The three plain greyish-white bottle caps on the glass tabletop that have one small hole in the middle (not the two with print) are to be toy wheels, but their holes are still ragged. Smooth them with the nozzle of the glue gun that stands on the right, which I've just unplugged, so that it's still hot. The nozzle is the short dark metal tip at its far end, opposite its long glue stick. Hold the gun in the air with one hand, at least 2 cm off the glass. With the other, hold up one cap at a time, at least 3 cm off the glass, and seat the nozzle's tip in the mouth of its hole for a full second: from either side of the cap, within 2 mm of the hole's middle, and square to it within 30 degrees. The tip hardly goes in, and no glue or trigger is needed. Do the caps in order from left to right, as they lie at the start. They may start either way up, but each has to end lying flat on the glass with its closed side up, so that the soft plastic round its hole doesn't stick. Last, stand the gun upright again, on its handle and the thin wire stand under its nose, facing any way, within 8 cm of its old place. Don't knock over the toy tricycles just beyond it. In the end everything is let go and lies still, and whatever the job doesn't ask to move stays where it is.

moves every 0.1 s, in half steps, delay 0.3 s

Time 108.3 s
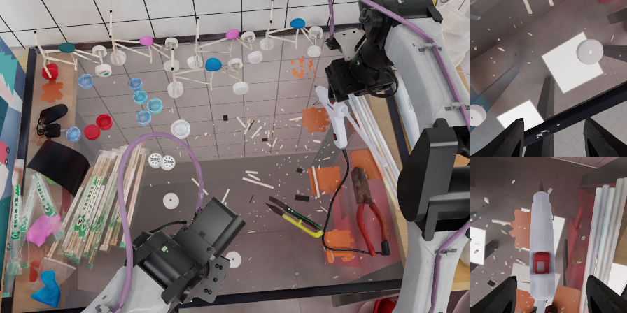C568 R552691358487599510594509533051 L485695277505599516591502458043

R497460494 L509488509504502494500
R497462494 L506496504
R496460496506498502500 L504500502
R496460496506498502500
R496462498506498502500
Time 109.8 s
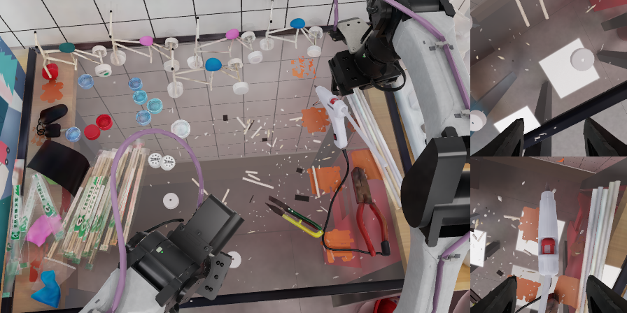C568 R552683357486598513594509534051 L486692278509598519590500457043

R500506500
R500508500
R500506500
R500506500
R500506500
R500506500
R500506500
R500506500
R500506500
R500506500
R500506500
R500506498
R500506500
R500506498
R500506498
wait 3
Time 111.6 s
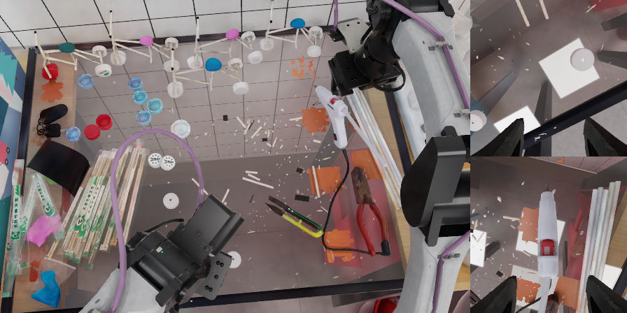C568 R552683357486598513594509534051 L486692278509598519590500457043

done
